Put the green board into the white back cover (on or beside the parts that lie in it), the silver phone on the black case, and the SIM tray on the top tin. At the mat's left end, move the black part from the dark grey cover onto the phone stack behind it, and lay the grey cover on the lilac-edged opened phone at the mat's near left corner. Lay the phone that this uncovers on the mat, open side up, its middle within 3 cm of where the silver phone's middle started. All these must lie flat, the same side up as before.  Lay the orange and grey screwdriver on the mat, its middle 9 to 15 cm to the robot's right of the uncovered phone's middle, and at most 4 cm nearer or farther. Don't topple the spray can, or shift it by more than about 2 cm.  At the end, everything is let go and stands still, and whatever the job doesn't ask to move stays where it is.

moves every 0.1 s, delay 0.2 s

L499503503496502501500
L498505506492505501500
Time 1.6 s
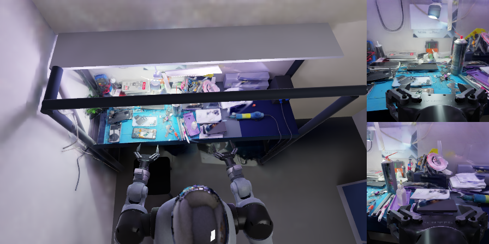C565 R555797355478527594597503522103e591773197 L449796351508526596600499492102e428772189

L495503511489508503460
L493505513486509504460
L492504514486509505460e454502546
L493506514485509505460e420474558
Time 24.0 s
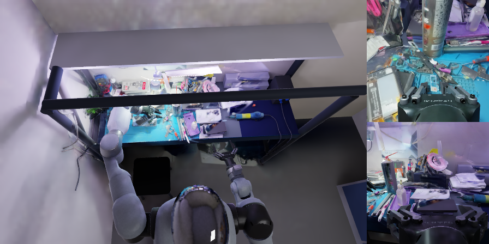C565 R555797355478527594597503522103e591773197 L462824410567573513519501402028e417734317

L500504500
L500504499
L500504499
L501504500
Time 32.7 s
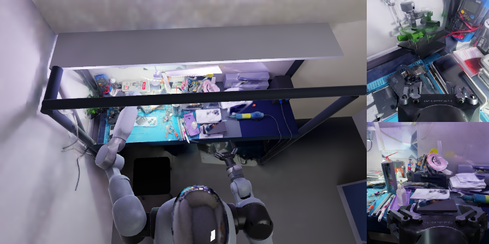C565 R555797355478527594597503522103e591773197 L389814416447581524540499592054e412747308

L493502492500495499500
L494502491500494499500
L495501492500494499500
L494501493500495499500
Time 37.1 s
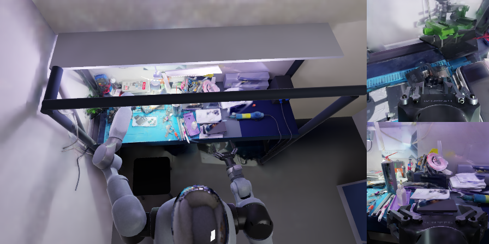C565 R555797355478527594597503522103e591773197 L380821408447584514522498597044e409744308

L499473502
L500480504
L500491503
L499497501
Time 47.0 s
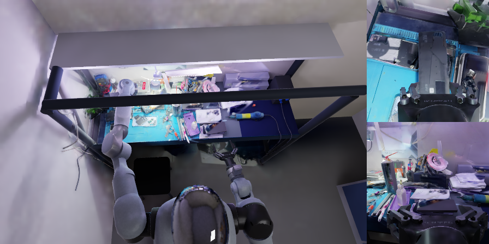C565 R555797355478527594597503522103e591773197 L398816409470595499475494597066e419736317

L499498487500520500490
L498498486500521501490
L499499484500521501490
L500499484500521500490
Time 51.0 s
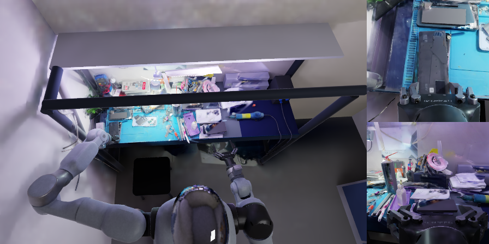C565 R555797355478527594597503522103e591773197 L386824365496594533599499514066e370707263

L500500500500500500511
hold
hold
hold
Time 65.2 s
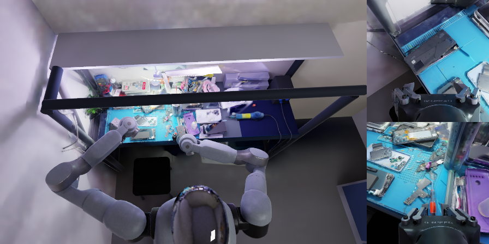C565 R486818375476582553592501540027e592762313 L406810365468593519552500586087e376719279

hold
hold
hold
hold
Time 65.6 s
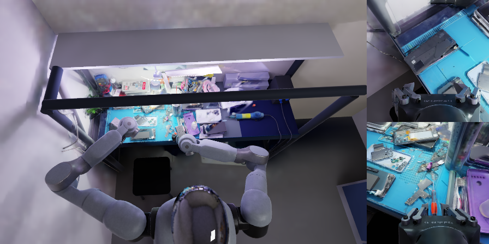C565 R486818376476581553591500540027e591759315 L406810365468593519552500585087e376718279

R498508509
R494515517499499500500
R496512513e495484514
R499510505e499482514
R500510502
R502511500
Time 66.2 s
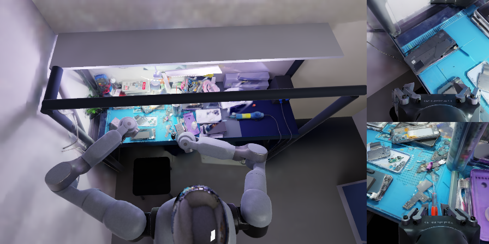C565 R484822380475582552591501541027e590757317 L406810365468593519552500585087e376718279

R501508500
R499503500500500500474e500490507
R499502499500500500474e500490507
R500499501501500499484
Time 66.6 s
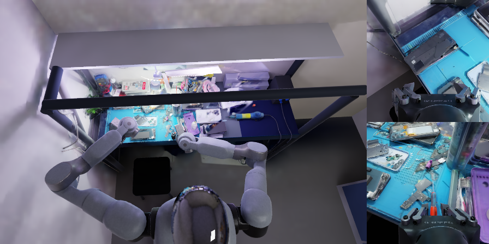C565 R484826380476582552591501541017e590755319 L406810365468593519552500585087e376717279

R500500500500500500488
R499500500500500500488
R499500499500500500488
R500494500
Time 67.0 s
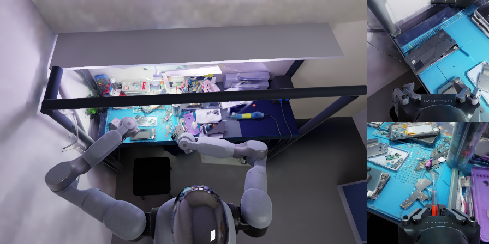C565 R485826380476582552591500541014e590753320 L406810365468593519552500585087e376717279

R499489499
R498480500
R499476500e503481510
R499483501e503483508
R501492503
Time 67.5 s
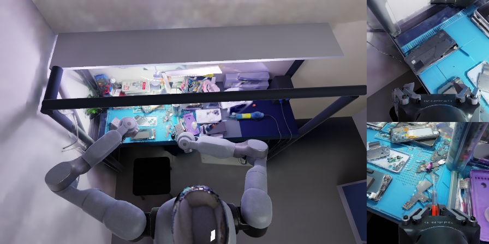C565 R484820379476582552591501541014e590751321 L406810365468593519552500585087e376717279

hold
hold
hold
hold
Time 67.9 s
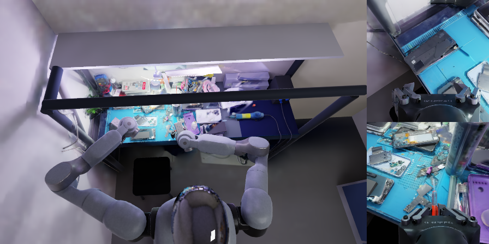C565 R484818380476582552591500541014e588748323 L406810365468593519552500585087e376717279

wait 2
R485501501502503501490
R470501503504506502490
R469501499503504502490
R471501501503504501490
R471501505504506500490
R466502501504505501490
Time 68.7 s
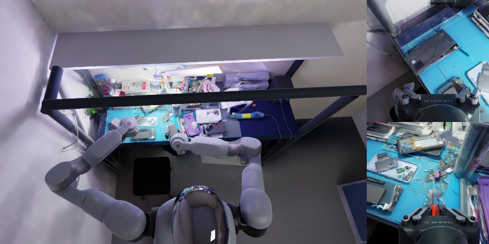C565 R475818382479578558594500534014e579752324 L406810365468593519552500585087e376717279

R473502501503505501490
R485502502502503500490
R490506502501502500490
R494511502
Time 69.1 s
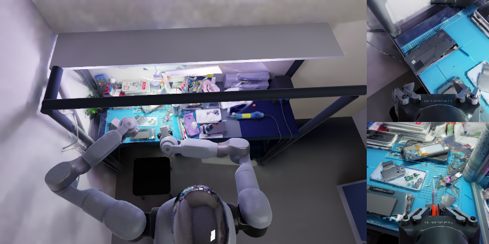C565 R464818381481575563596500528014e568754324 L406810365468593519552500585087e376717279

R494512500501501500490
R495509500
R495508500
R495507501501501500490
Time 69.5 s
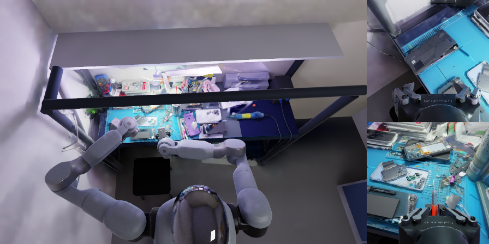C565 R462822382483575564596500526014e565756323 L406810365468593519552500585087e376717279

R495507500
R495508499
R497505500
R498502501
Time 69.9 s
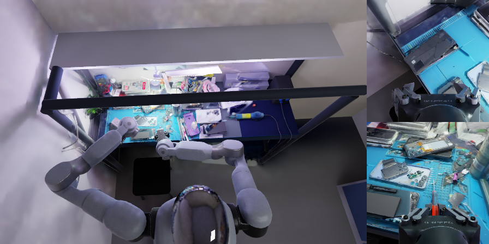C565 R461825382483574565597500526014e563757322 L406810365468593519552500585087e376717279

hold
hold
hold
hold
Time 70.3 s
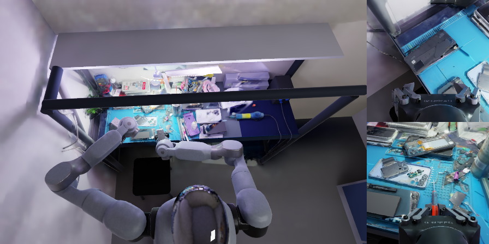C565 R460825382483574565597500525014e562757322 L406810365468593519552500585087e376717279

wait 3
R500500500500500501514
R500500500500500501511
R501500500500500500509
hold
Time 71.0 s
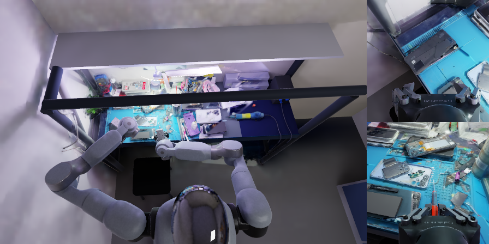C565 R460825382483574565597500526022e562757322 L406810365468593519552500585087e376717279

hold
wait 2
R501489497
R502478494
R509466482500500500537
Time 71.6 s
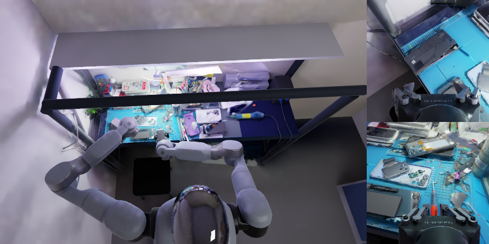C565 R461825381483574565597500525023e564757322 L406810365468593519552500585087e376717279

R517460470500500500537
R521459461500499501527
R522459459500499502509
R512475475
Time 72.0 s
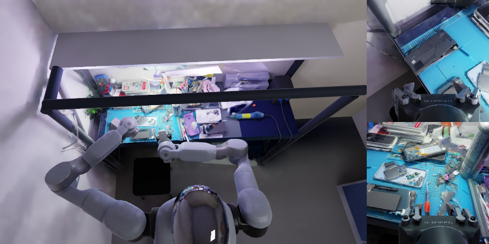C565 R468810372485574565597499524058e569755323 L406810365468593519552500585087e376717279

R501490491
hold
hold
hold
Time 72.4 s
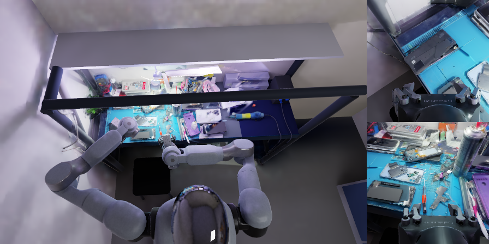C565 R471804366483574565597500525059e575754323 L406810365468593519552500585087e376717279

hold
hold
hold
hold
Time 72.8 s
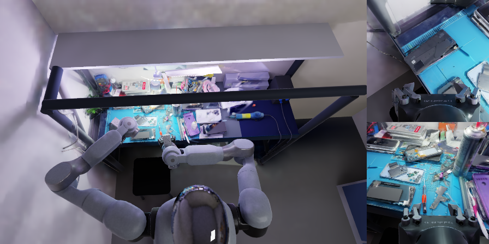C565 R471804366483574565597500525059e575754323 L406810365468593519552500585087e376717279

hold
hold
hold
hold
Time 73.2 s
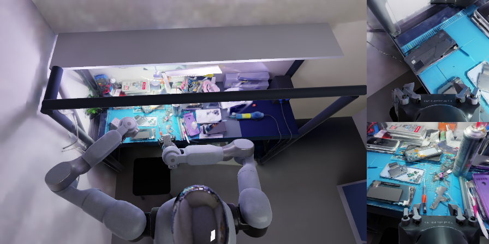C565 R471804366483574565597501525059e575754323 L406810365468593519552500585087e376717279

hold
hold
hold
hold
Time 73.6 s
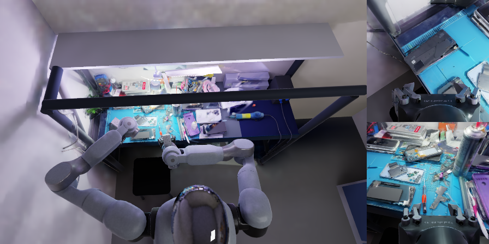C565 R471804366483574565597501525059e575754323 L406810365468593519552500585087e376717279

done
